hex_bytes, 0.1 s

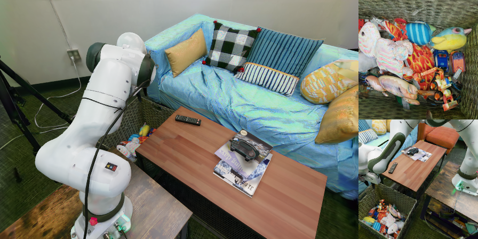R -236 824 958, 1 100 0, 45 -1 89, 54. Camera 1382, 0 73 68, 100 0 0

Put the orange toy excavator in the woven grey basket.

8008008008008008005C8
